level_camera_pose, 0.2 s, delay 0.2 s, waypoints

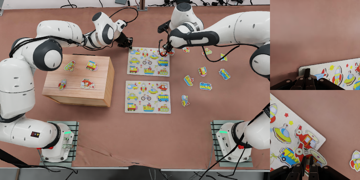R 214 960 604, -2 100 -3, 83 3 56, 12. L -52 1022 667, 50 86 -1, 86 -50 0, 0. Camera 1041, -2 95 31, 100 2 0
R553740401498600497583503556012 L487755417550586499586450500000

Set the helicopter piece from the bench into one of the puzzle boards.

R546745405500600500587500550000 L487759417550587499587450499000
